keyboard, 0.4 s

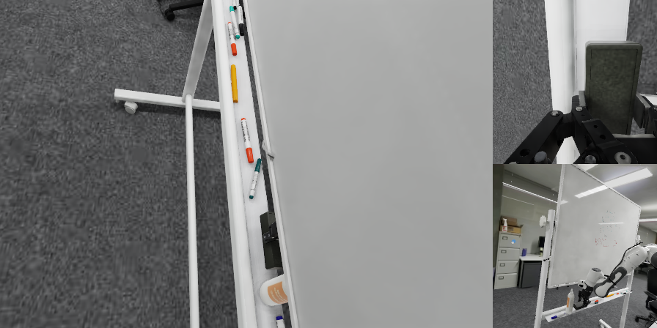R 279 641 190, -31 95 -4, 95 31 8, 49. Camera 708, 27 84 48, 95 -31 0

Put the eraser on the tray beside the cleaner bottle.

> r1 w1 x40
